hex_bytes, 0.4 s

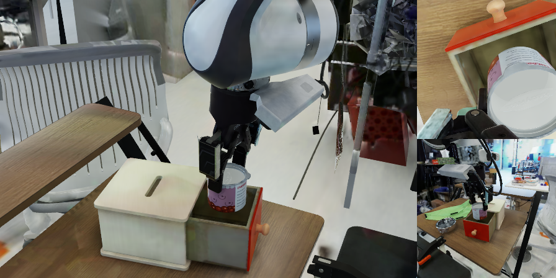R 30 426 647, -7 100 5, -56 0 -83, 66. Camera 571, 0 48 88, 100 0 0

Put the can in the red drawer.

826802978800800800B5A
